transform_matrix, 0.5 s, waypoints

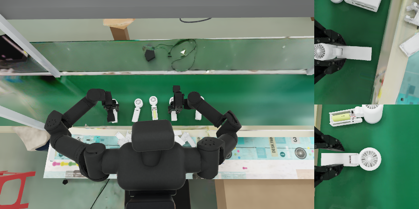R 358 -137 14, -1 8 -100, 0 -100 -8, 37. L 370 301 18, 2 8 -100, -19 98 7, 37. Camera -36 -31 1323, 33 1 -94, 0 -100 -1
right matrix: 1.000 0.000 -0.011 0.358 0.001 -0.997 0.080 -0.137 -0.011 -0.080 -0.997 0.014; gripper: 0.037
left matrix: -0.982 -0.188 0.022 0.370 -0.186 0.979 0.079 0.301 -0.037 0.074 -0.997 0.018; gripper: 0.037

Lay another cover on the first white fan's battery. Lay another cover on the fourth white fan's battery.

right matrix: 1.000 0.003 -0.012 0.358 0.004 -0.997 0.077 -0.136 -0.012 -0.077 -0.997 0.015; gripper: 0.062
left matrix: -0.982 -0.188 0.022 0.370 -0.186 0.979 0.079 0.302 -0.036 0.074 -0.997 0.018; gripper: 0.063
